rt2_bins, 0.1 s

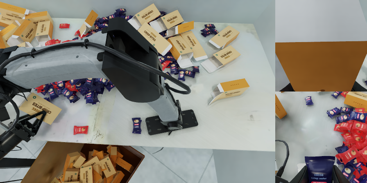R 162 120 202, 44 60 -67, 80 -60 0, 28. L 103 73 87, 71 -69 -17, -45 -62 64, 40. Camera -121 -246 599, 43 -7 -90, -18 -98 -1

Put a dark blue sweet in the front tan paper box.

0 128 128 127 128 128 128 210 128 128 128 128 128 128 155
